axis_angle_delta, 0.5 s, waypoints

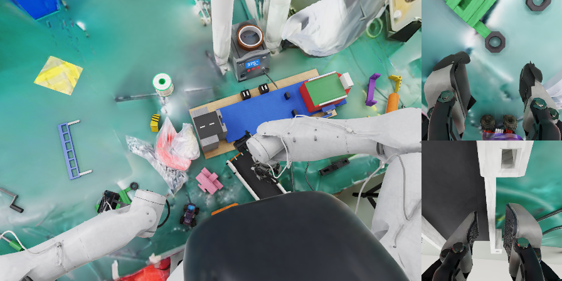R 259 -195 36, -24 -10 -97, 40 -91 0, 27. L 251 235 73, 13 22 -97, 87 -50 1, 47. Camera 193 25 1044, 21 -5 -98, -25 -97 0

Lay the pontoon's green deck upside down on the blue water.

right position: 0.1 -0.1 -0.1; rotation: -0.67 -0.74 -0.04 0.6; gripper: 0.0
left position: 0.0 0.0 0.0; gripper: 4.6
